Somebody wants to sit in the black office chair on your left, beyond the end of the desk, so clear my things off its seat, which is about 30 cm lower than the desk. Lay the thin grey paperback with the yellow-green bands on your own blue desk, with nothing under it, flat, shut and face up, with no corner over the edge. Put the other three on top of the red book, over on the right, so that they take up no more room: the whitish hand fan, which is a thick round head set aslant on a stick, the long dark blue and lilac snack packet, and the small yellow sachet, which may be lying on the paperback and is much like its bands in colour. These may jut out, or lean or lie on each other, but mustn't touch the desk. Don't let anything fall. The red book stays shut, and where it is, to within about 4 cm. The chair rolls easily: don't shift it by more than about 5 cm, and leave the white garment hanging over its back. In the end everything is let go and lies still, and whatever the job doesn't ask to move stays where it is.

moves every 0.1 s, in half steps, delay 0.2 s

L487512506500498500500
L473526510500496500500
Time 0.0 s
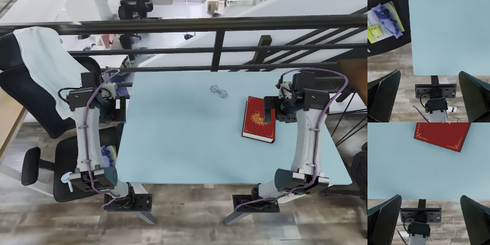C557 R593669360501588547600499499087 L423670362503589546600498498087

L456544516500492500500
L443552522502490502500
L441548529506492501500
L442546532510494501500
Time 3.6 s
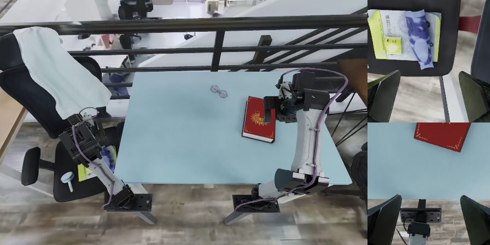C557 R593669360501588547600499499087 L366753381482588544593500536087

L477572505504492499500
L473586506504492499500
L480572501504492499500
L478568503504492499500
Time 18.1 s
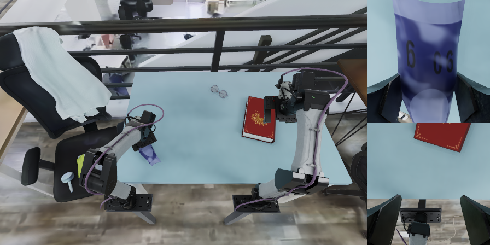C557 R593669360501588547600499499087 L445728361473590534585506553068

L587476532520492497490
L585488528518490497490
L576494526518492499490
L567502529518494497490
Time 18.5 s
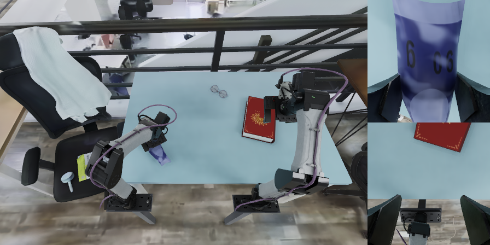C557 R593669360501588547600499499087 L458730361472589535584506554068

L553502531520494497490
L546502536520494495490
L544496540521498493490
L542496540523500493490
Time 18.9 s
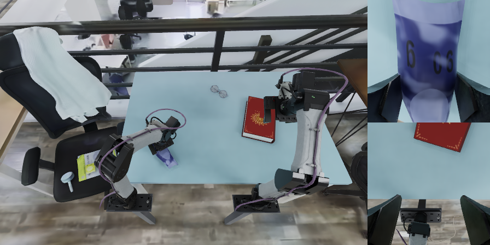C557 R593669360501588547600499499087 L464736360469589532583509556068

L538494539523500493490
L533496536520500495490
L527498533518500495490
L524500529516502496490
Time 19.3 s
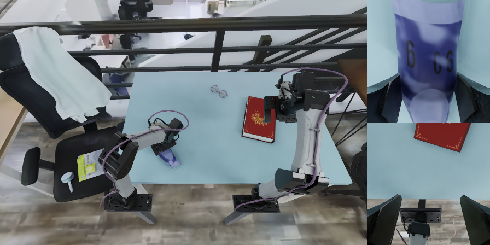C557 R593669360501588547600499499087 L467738361470589534582506557068

L524498529518502495490
L526500527516502496490
L524496527516502498490
L524496525514504498490
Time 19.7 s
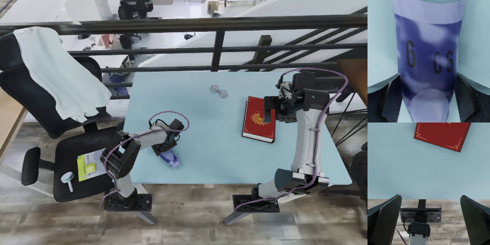C557 R593669360501588547600499499087 L467740361469589535582506557068

L521496523514504498490
L521496523512504496490
L521496523512504496490
L519496522512502496490
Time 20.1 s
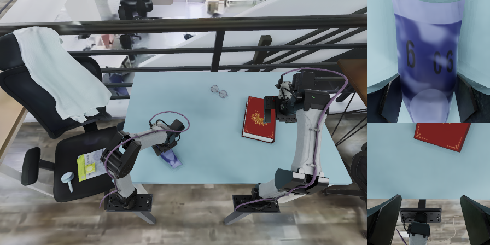C557 R593669360501588547600499499087 L468740362469588536582505557068

L517496518510502497490
L512496514508502497490
L507494509
L503494506
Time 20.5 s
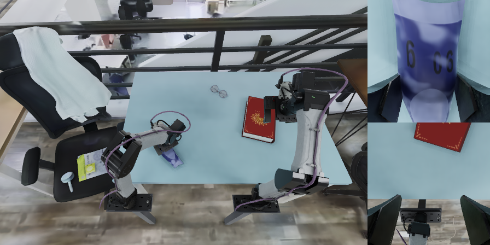C557 R593669360501588547600499499087 L470740364471587540582502557068

L500494502
L500494500
L500494500
L498494500
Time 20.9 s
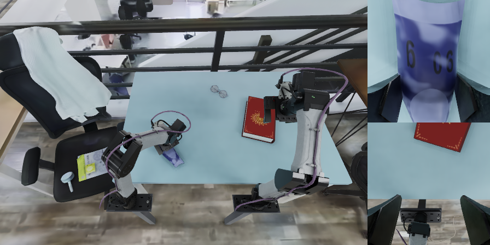C557 R593669360501588547600499499087 L470741364471587541582501557068

L498494500
L500494502
L500494502
L500494502
L500494502
L500494502
L500496502
L500496502
L500496502
L500496502
L500496502
L500496502500500500520
L500496502500500500520
L500496502500500500518
L502496502
L502496500
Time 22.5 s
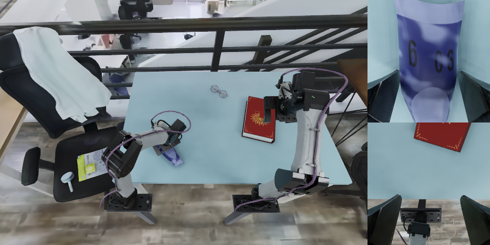C557 R593669360501588547600499499087 L470740365471587541582501557087

L502496500
hold
L494472499
L490446497
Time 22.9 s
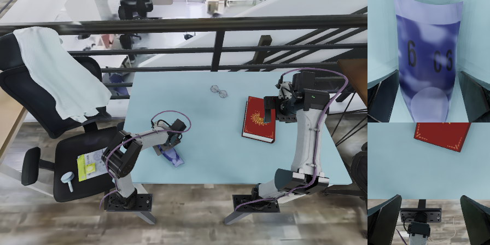C557 R593669360501588547600499499087 L470740365471587541582501557087

L475426495
L460420491
L443426486495500505500
L453454482491502505500
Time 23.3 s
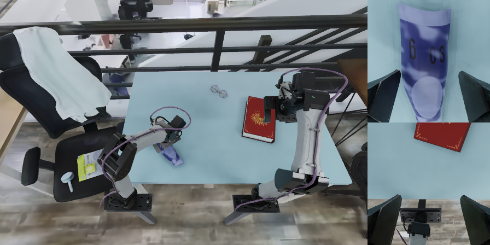C557 R593669360501588547600499499087 L470729366473586544582497556087

R494502501 L442474478491504505500
R488504500 L428490476491504505500
R484506500500498500500 L411492474490504503500
R486506500 L429504472488506504500
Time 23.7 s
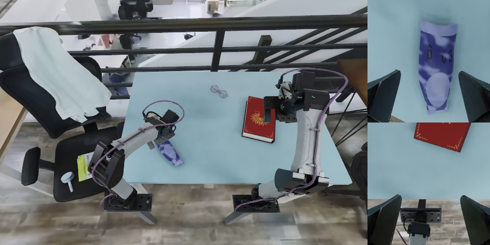C557 R592669360501588547600499499087 L463721366472585545582497557087

R480506501 L435514471486508502466
R474506502504498499500 L433524469486510500466
R468506503 L425528468488508498479
R464506503508498497500 L423522472491510495500
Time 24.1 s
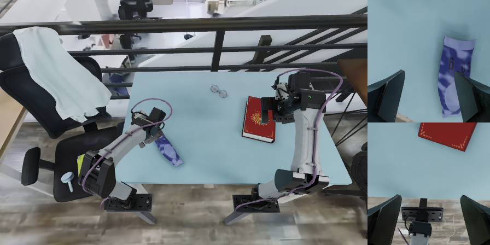C557 R589671360499589545600501502087 L450717364469584544581499558064

R460506504508498497500 L431516482495512495500
R466504503508500497500 L448518491495514495500
R462506505508502497500 L449518493497514492500
R459510508508502497500 L445520494497514492500
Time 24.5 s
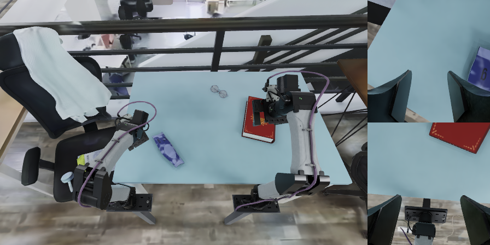C557 R582674360495590544600502507087 L434718359467585541580502559053

R466506505508502497500 L459520496499514492500
R465506507510502497500 L457516498499514492500
R459508508510502497500 L451516499501516492500
R467504507510502497500 L462518501501512492500
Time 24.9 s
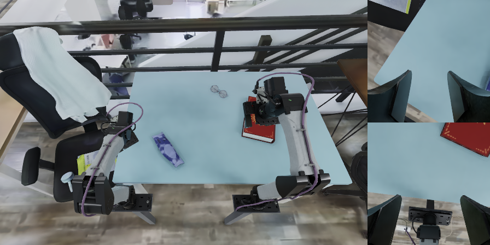C557 R574677360494590543599502511087 L423718357468586539581503559053

R463506507510502497500 L458516500501514494500
R459508510510502499500 L454514502503516492500
R443516510510498499500 L435516499503514492500
R435518509510496499500 L427514500505514493500
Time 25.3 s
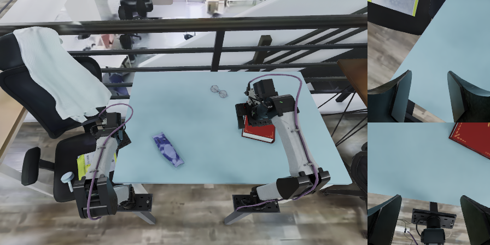C557 R565680360492590543599501515087 L412718355469587538581504558053

R457510512510502499500 L461514508505518493500
R458510514510504499500 L459516512507520493500
R452516517508502499500 L449520513507520493500
R458518516506502497500 L453520513507516493500
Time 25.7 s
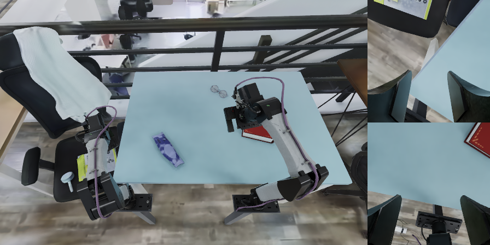C557 R556682360489589544598502521087 L401717352469587537581504558053

R452524517504500497500 L448524516505516493500
R448528519504502497500 L442524518507518493500
R450526517503500495500 L438522521509514495500
R450526517504500497500 L429520524512514496500
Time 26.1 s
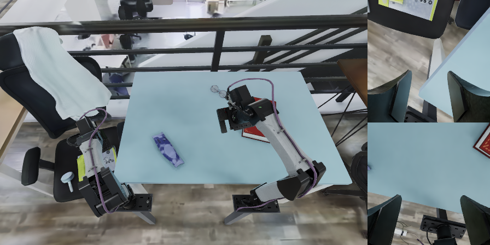C557 R547685360487589545597502524087 L392720348471589536582504557053

R452524519506500497500 L425520529514516498500
R448526519506500497500 L415524526514516498500
R464520517506502497500 L439520527514514498500
R464522517506502497500 L441524529514516500500
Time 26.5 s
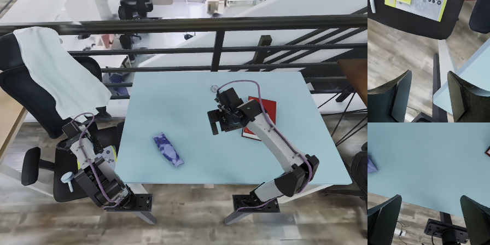C557 R538688360485589544596502529087 L380724346472590534582503557053

R462520517506502497500 L435528527516516500500
R452524515506500497500 L418538522514512500500
R460524516 L433534524514512500500
R460520518506500497500 L435538525514512500500
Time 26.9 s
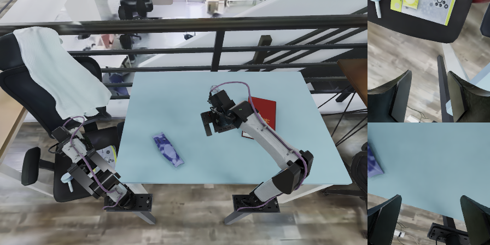C557 R531691361484589543595502532087 L370728344473590535583503556053

R456518518506500497500 L431542526516514500500
R446522518506498497500 L418552522516512500500
R456514518506500499500 L438542521514510500500
R455506523508500501500 L443544522514512502500
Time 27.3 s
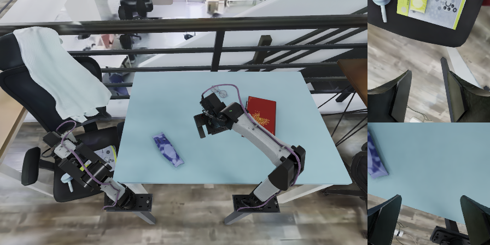C557 R526695361484589542594501534087 L362733344474590535584502555053

R449500525510500503500 L441550525514512502500
R437504525510498503500 L428562520514510502500
R432512522510498503500 L427574514514508500500
R432514522508498501500 L427574514514508500500
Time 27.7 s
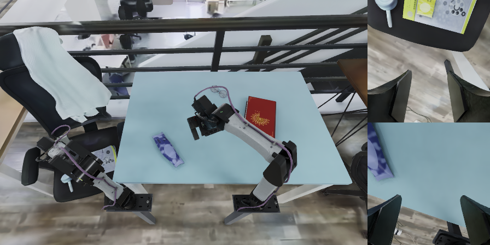C557 R517698361482590541592501538087 L352740343475590536584502554053

R437510523510498503500 L430568516516510502500
R433510524510498503500 L428570516516510502500
R432512522510498503500 L429572514514510502500
R433510524508498503500 L434574515514510502500
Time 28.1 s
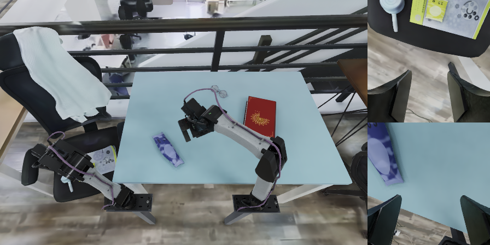C557 R508702361480590540590501543087 L342750341475590536584502554053

R432512522508496503500 L437576513514510502500
R432514522508496501500 L439578511514508500500
R434514519508496501500 L441576510514508500500
R432516518508496501500 L441580508514508500500
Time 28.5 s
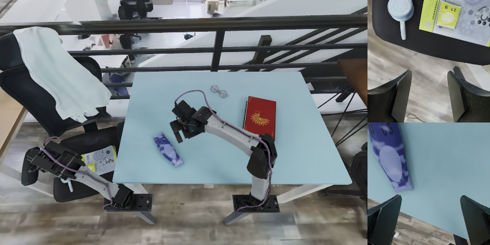C557 R498705362478589539588501547087 L331760340475590537585502553053

R434516519508496501500 L443584508514508498500
R440514519508498501500 L447582508514508498500
R440516519508498501500 L448584505512508498500
R440518517508496501500 L450586505512508496500
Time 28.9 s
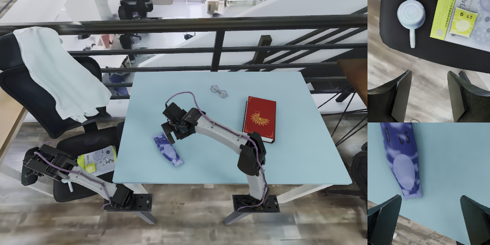C557 R489709363476589538586501551087 L321769339474589537585503553053

R448514517508498501500 L463578507512508496500
R450516515506498501500 L468582504511508494500
R452514515506498501500 L480582501511508490500
R456512514506498499500 L482578503511508490500
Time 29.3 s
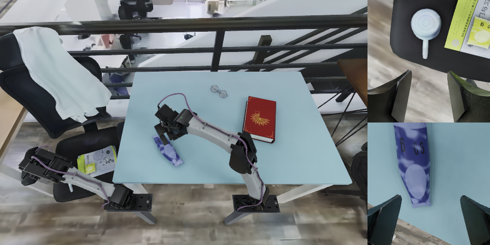C557 R481711364474589538584502554087 L311776338472588538585505552053

R463514509506498497500 L494576501510508488500
R473514508 L504572499510508486500
R482514505503498495500 L508570503510506486500
R487512506503500495500 L512566502510506486500
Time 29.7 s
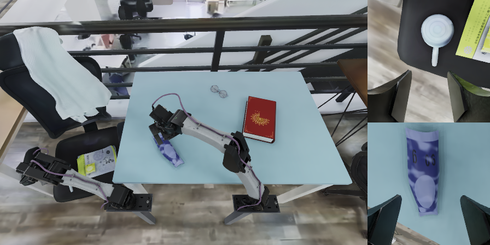C557 R475712365471588539583503555087 L304781337471588538585506552053

R491512505503500493500 L517564504510506486500
R488512504503500493500 L519562503510506486500
R492514501501500494500 L519560503510506486500
R496516501501500492500 L519562503510506486500
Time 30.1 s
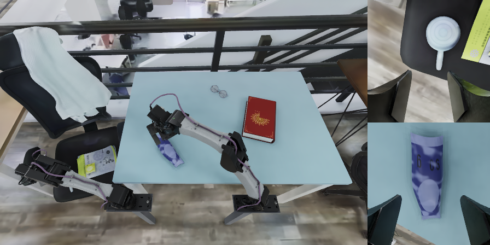C557 R472712366470587540583503556087 L300785337471588538586506551053

R496518501501500492500 L519562503510506486500
R498516500501500492500 L523560503510506486500
R502516498501500492500 L529556504510506486500
R504514497501500492500 L531552504510506486500
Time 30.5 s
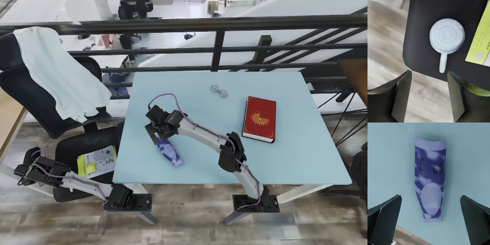C557 R470713366469587540583503556087 L298787336471588538586506551053

R504512499501500492500 L531550506512506488500
R504512499501500492500 L529548506512504488500
R504512499501500492500 L529548506510504488500
R506512499501500492500 L527544504508504489500
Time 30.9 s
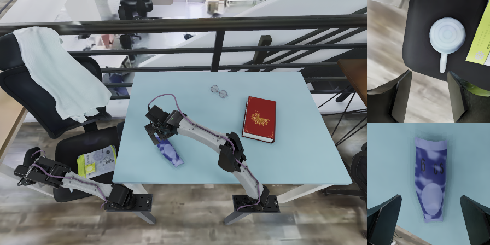C557 R470713366469587539583503556087 L299787336472588539586505551053

R506510499501500492500 L517528508507504493500
R506504501 L505508507506502499500
R505500503 L497494507
R502498502 L492492503
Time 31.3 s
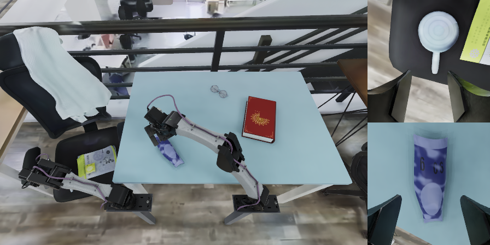C557 R470715366473588539583501556087 L303794336478588542587498550053

L494492501
L496494501
L498494498
L500496498
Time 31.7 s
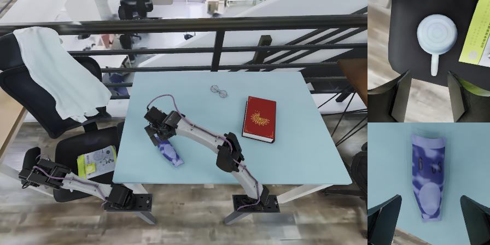C557 R471715366473588540583500556087 L302794337478587543587498549053

L500494498
L498492500
L494490499
L494490501
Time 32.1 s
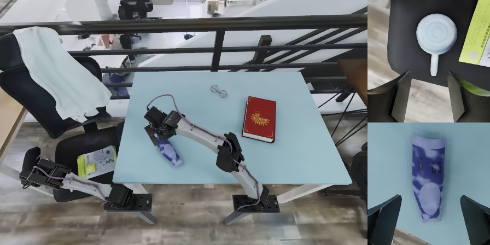C557 R471715366473588540583500556087 L303794337478588543587498549053

L494490501
L494490499
L494490501
L494490501
L494492501
L494492501
L494490501
R502506498 L501506496
R501514496 L507520493
R503530492 L518546485500502500500
R504542487 L527568478
R500548484503500506500 L527584478
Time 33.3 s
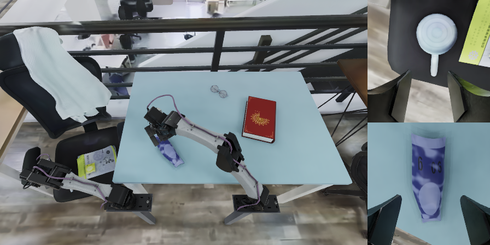C557 R471717365475589539583499556087 L304795337477587543587498549053

R492538487506498513500 L532600481
R485524494511500519500 L531606490
R477502505513500522500 L541612492499506492500
R471478512514502524500 L542600494499506490500
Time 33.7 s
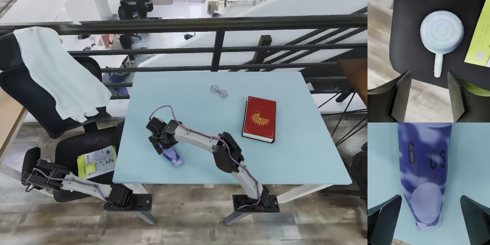C557 R476735360482592534581495558087 L303799335473586544586502550053

R472472514514502524500 L530582498499506494500
R477476511511502521500 L516568502
R483480508511502519500 L510564503
R485472508508502517500 L516562502
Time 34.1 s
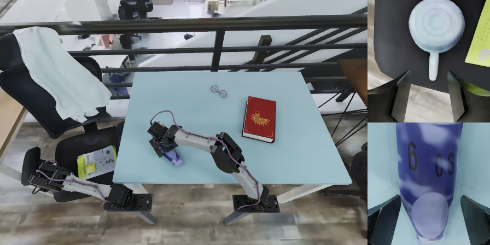C557 R474739361479591536581496558087 L306807334476587543587499550053

R485472508508502515500 L526566500499504494500
R485470508508502515500 L528566500499504492500
R487476506508502515500 L528568500499504494500
R491484505506502513500 L528568500499504494500
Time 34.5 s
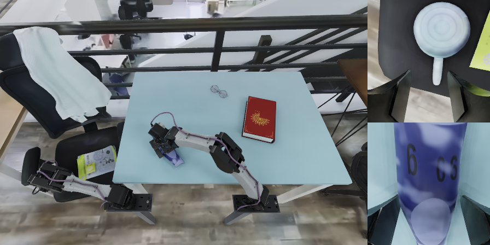C557 R473741361477590537581497558087 L304808334474586543587501550053

R490488503506502511500 L530570500499504492500
R492488503506502511500 L530566500499504492500
R496486501505502509500 L530560500499504492500
R498486500503502508500 L532556499499504492500
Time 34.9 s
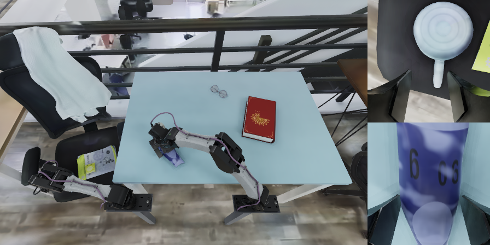C557 R473741362475589538581498558087 L304810334474586543587501550053

R500488500503502508500 L532556499499504492500
R500486500503502508500 L532556499499504492500
R500488498503502506500 L532556499499504492500
R500486498 L532552499499504492500
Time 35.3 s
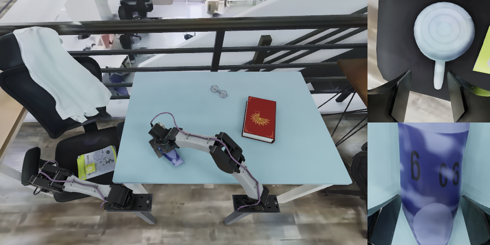C557 R472741362474589538582499558087 L303811334474586543587501550053

R500488498 L526538500499504494500
R500488498 L512516502
R500488500 L497498505
R498488500 L493492505
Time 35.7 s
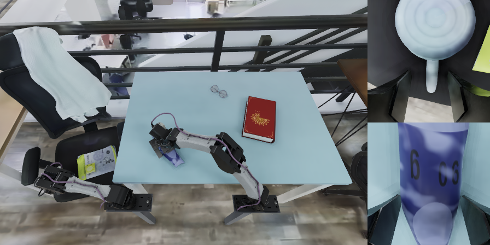C557 R472741362473588539582499558087 L308818333478588542587498549053

R496488503 L495492505
R496488503 L498496502
R498490502 L498496502
R498492502
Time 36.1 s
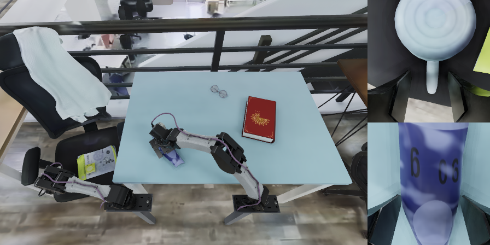C557 R472741362473588539582500558087 L308818333477587543588499548053

R498494502
hold
hold
hold
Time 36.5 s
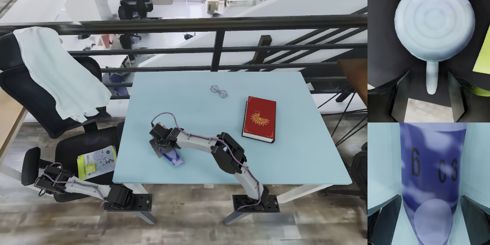C557 R472740362473588539582500557087 L308818334478587543588499548053

R498498502500500502460 L500498500500498500460
R498498502500500502460 L500496500500498500460
R498498500500500502460 L500498500500498500463
R498498500500500502460 L500498500500498500484
R498498500500500500460 L500498500500498500485
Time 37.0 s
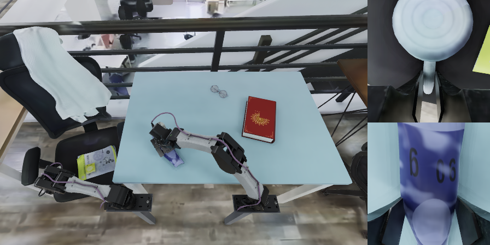C557 R472740362473588539582500557069 L308818334478587543588499548017

R498500500500500500460 L500498498500498500485
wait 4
R508486503500502500490 L505478505
R517472508500504500490 L511458508
R534450511500508500490 L523416517
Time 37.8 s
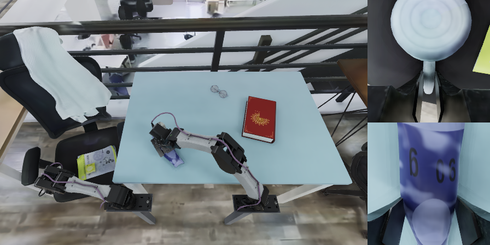C557 R472740362473588539582500557068 L308818334477587543588499548017

R549430515500510500490 L520376529
R568418523500514500490 L513344537501500508490
R585420528500518498490 L505330538502500514490
R590444524497518494490 L510352527502498514490
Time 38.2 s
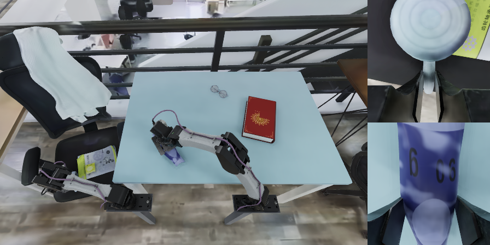C557 R474732362472587541583501556068 L318810334484589542587493548017

R587468516495516491490 L520382515500496512490
R584488508492514489490 L529408508499496508490
R565504503492510489490 L519438505497496505490
R567504505492510489490 L515432508497496507490
